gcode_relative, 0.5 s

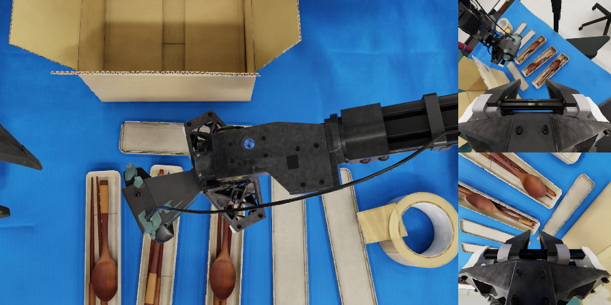R -40 13 75, 5 6 -100, 89 46 7, 17. L -79 231 230, -21 -65 -73, -74 59 -31, 60. Camera -135 12 681, 21 -2 -98, 1 -100 2

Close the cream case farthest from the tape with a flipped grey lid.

T1 G91 G1 X19.8 Y23.4 Z-10.4 A1.0 B0.6 C-20.6 S16.6
T2 G91 G1 X21.4 Y-5.4 Z41.4 A-8.7 B12.7 C11.7 S60.6
